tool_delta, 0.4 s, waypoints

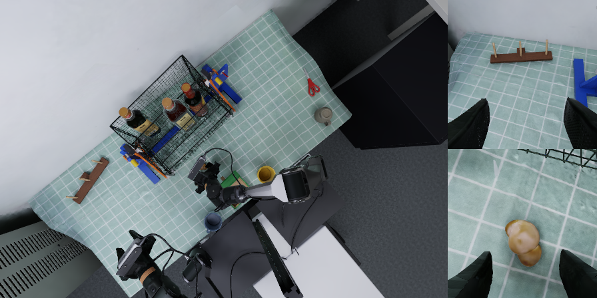R -86 1028 -48, -29 89 35, 56 -14 82, 55. L -304 785 -261, -69 56 46, 58 5 81, 58. Camera 1085, 0 100 4, 100 0 0

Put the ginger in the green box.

R499500543500500501501 L500500500500500500502
